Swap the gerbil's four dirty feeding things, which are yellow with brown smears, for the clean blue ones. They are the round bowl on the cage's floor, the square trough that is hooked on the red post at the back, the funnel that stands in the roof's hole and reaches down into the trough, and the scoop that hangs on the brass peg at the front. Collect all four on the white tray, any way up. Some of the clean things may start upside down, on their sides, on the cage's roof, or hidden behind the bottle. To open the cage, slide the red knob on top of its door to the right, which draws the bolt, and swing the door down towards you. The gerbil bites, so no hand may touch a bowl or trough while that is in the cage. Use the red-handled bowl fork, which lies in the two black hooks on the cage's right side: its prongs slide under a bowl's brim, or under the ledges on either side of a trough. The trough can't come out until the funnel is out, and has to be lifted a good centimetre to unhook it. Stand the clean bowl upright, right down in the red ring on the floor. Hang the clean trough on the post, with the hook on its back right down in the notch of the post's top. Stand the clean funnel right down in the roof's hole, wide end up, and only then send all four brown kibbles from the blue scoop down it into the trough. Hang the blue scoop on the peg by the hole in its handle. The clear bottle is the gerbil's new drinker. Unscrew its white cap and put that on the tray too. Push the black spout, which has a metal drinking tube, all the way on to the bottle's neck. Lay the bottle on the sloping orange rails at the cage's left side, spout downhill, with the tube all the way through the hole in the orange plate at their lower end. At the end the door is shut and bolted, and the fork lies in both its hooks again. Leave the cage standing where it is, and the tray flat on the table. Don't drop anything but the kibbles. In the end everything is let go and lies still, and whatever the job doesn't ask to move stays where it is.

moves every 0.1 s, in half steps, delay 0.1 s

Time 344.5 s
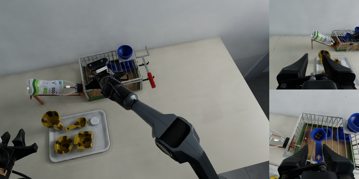C561 R465681364469570565591500543040 L405652292482545587598501520040

R510520510
R510518510
R511518508498502498468
R511518508498502498468
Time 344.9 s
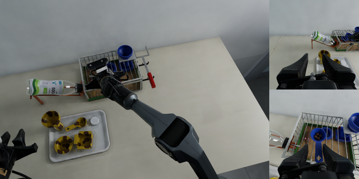C561 R465681364470570565591500542032 L405652292482545587598501520040

R509516508498502498483
R505512505498502498491
R506512503498502498492
R504512501498502498492
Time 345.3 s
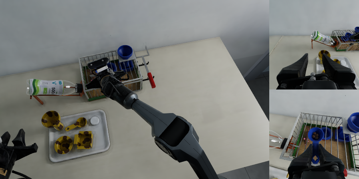C561 R465682365470570565591500542017 L405652292482545587598501520040

R504510501
R504510501
R504510501
R504508499
R504508499
R504508499
R504508499
R502508498
R502508498
R502506498
R502506498
R502506498
R500504498
R500504498
R500504498
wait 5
R500492498
R500482498
R505454505500500502490
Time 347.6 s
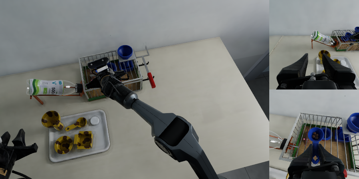C561 R466682365470570565591500542017 L405652292482545587598501520040

R510428512501502504490
R521412537502506513490
R533402561506510520490
R541400571513506519490
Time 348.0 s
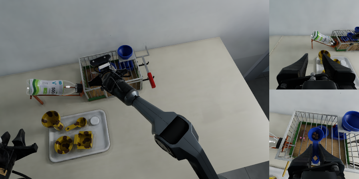C561 R470680368475574562593499538017 L405652292482545587598501520040

R550408569514502513490
R535420550513496509490
R539426542514494503490
R540426536516492499490
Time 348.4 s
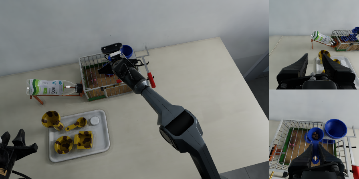C561 R480676377478574563594499534017 L405652292482545587598501520040

R536426533518492499490
R534426537520494504490
R530426536521498508490
R529424540522500510490
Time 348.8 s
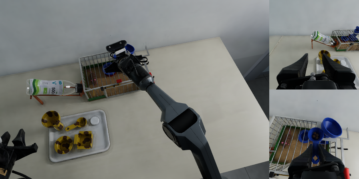C561 R486677380479576562592493539017 L405652292482545587598501520040

R530418544524504513490
R532414547524504513490
R535410550524506515490
R537412552524506513490
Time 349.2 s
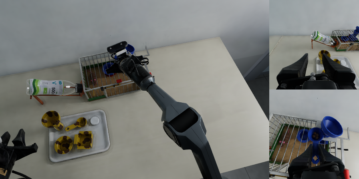C561 R487679381479576562591493540017 L405652292482545587598501520040

R540416555524506513490
R542418559526508513490
R544418559526508513490
R544416559526508513490
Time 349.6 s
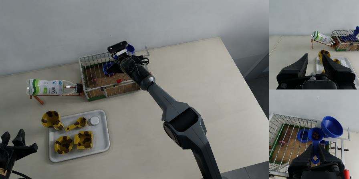C561 R487679381478576562591493541017 L405652292482545587598501520040

R544416557524508513490
R544414555524510513490
R542414555524510513490
R542414555524510513490
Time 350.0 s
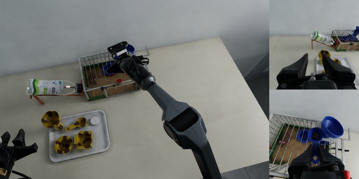C561 R487680381478576562591493541017 L405652292482545587598501520040

R544414555524510513490
R539418550522508512490
R529426538520506510490
R516432525517504507490
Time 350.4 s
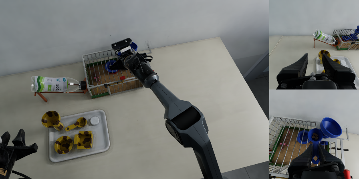C561 R491678385478573564592494538017 L405652292482545587598501520040

R505436517515502507490
R500442512513500507490
R498452508511498504490
R497468504510498502495
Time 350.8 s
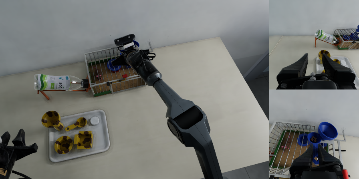C561 R494671390478568570594494534008 L405652292482545587598501520040

R473518481496494499505
R453556467484492497505
R500500500500500500500
R500500500500500500500
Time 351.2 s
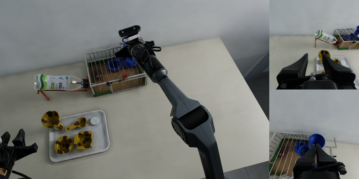C561 R496663392478563575594494534005 L405652292482545587598501520040

R507496503
R506494503
R506494503
R506494503
R506494503
R506494503
R504494503
R504494503 L508502514497502495500
R504496503 L515504527493504493500
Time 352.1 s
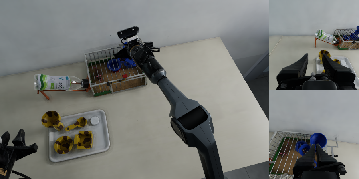C561 R496664392478563574594494534005 L405652292482545587598501520040

R502496500 L529504548487506491500
R500496500 L539512562482506488500
L542514567480504486500
L543520565481502490496
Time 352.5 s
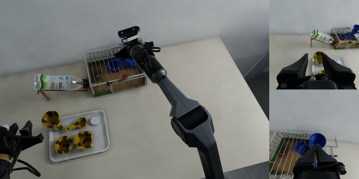C561 R496664392478563575594494533005 L410653301487552584599498516040

L547522564483500493500
L548522566483500493500
L532516547487498495500
L534518543489498496500
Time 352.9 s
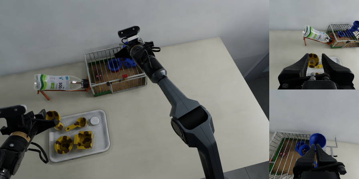C561 R496663392478563575594494533005 L418657312491561579599495515037

L540524546488498498500
L548528556488496498500
L535520541490496498500
L535520539492496498500
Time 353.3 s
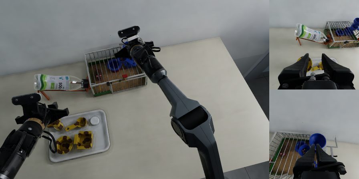C561 R496663392478563575594494533005 L426661320492566575599494516037

L543524543494496501500
L551530551494494501500
L538522538494494501500
L538522536495494503495
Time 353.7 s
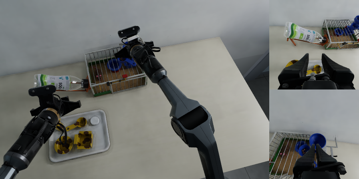C561 R496663392478563575594494533005 L433666328491569572598495517037

L544526537497494504495
L555530543497492504500
L539524532500494502500
L539524528502492502500
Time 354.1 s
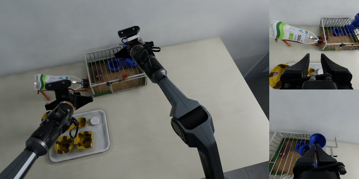C561 R496663392478563575594494533005 L442671335489570570598497519032

L547526531501492504500
L556530537503492505500
L542522526501494504500
L537520521504494503500
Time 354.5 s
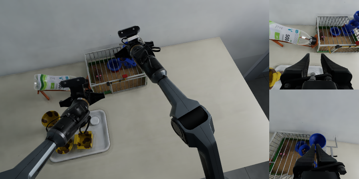C561 R496663392478563575594494533005 L451676340486569571598498522032

L535518519506494503500
L533516519506492503500
L530516514504494503500
L522510510504494503500
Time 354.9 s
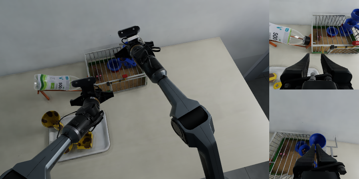C561 R496663392478563575594494533005 L458680344484568572597498523032

L515506509504496503500
L511504508504496503500
L509504506504496503500
L507502505504496503500
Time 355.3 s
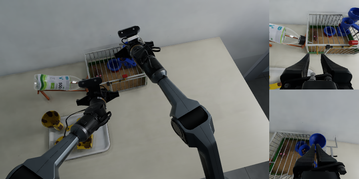C561 R496663392478563575594494533005 L462683345483566573597498524032

L507502505504496503500
L507502505502496502500
L504500503
hold
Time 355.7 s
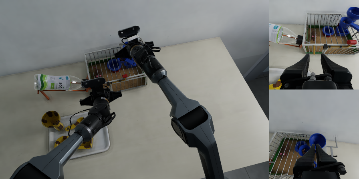C561 R496663392478563575594494533005 L464684346483566573597498524032

L496496499
L494494499
L494496499
L494496499
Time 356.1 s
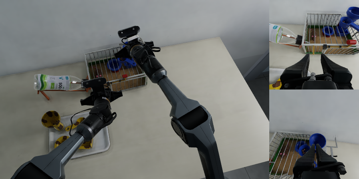C561 R496663392478563575594494533005 L465684346482566573597499525032

L498496500
hold
hold
hold
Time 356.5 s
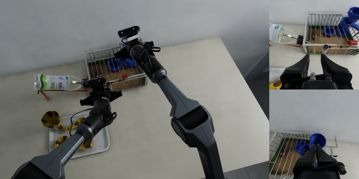C561 R496663392478563575594494533005 L464684346481565573597499526032

hold
L497502504
L497506507
L495514517
L494520523
L492520523
L490518522
L492516521
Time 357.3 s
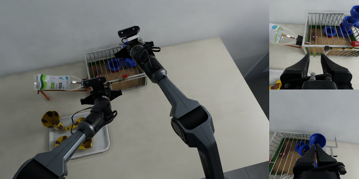C561 R496663392478563575594494533005 L463686349480566573596500527032

L494514519
L495514517
L495512515
L495510515
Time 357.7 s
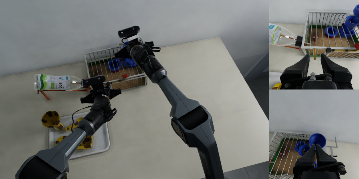C561 R496663392478563575594494533005 L463688351480566573596500527032

L497510516
L497508514
L498506510
L497504506
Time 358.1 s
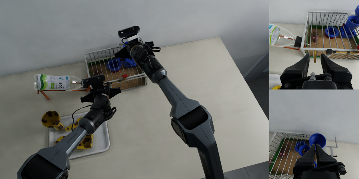C561 R496663392478563575594494533005 L462690352480566573596499527032

L497504506
L499504506502502500468
L497504504502502500468
L498502502500500500483
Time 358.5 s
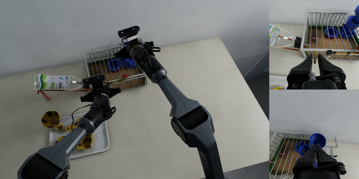C561 R496663392478563575594494533005 L462690353480565573596499527011

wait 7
L498502498
L496502497
L491502492
L486502487500502500496
L481502484
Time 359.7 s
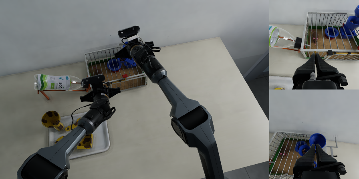C561 R496663392478563575594494533005 L462690353481565574597499526005

L474502479
L470502476
L468502474497498506495
L465502471497498507495
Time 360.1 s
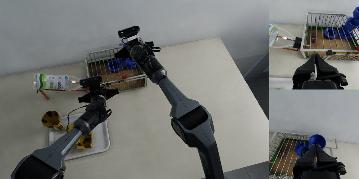C561 R496663392478563575594494533005 L460690352486564575597495523005

L463502471497496507495
L466502475497494507496
L466502475497494507496
L464502475497494507496
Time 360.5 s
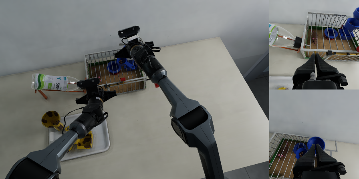C561 R496663392478563575594494533005 L459690350487564575598495521005

L462502474496494509496
L464500477496492509496
L465502479496492509496
L467502481496492509496
